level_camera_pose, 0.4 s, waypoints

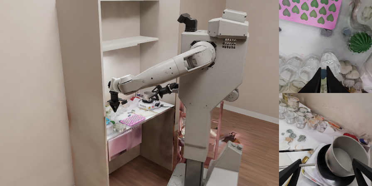R 106 760 2043, -84 41 35, 24 -29 93, 89. L -190 815 1837, 1 100 0, -50 0 -87, 9. Camera 897, 0 34 94, 100 0 0
R527690761416541535524471593089 L453704709501600500450500413009

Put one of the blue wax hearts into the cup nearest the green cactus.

L449705707500600499450500413003
